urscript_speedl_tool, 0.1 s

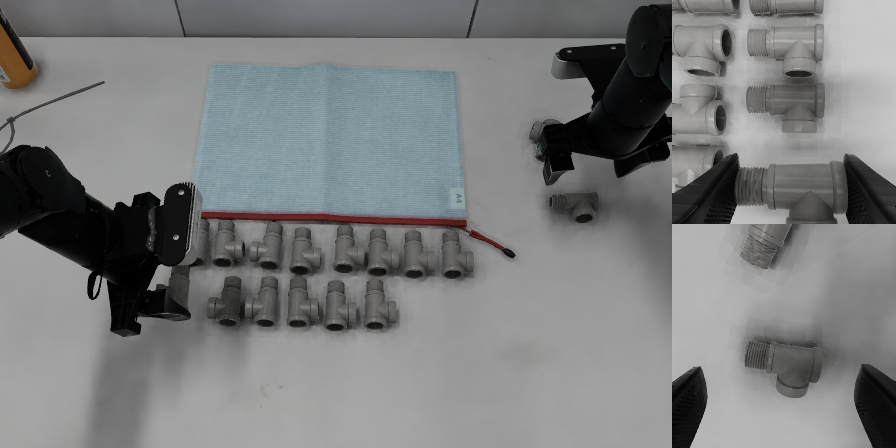R 287 632 398, -1 100 3, 99 1 11, 77. L -165 642 257, 40 92 -1, -1 -1 -100, 53. Camera 703, 0 89 46, 100 0 0

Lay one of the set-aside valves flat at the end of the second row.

speedl(in_tool([0.005, -0.005, -0.001, 0.00, 0.00, 0.00]), a=5) # right
rq_move(54) # right
speedl(in_tool([0.000, 0.000, 0.000, 0.00, 0.00, 0.00]), a=5) # left
rq_move(224) # left
